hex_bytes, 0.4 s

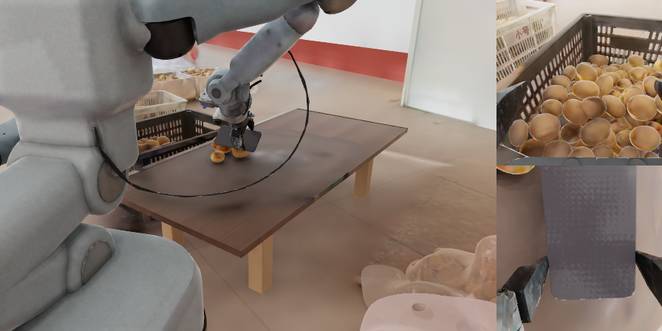R -2 426 1231, 20 71 67, 36 -69 62, 73. L -451 402 1413, 34 28 90, 93 3 -36, 101. Camera 514, 0 39 92, 100 0 0

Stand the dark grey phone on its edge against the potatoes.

9978378C1601781833AF6800800800800800800000
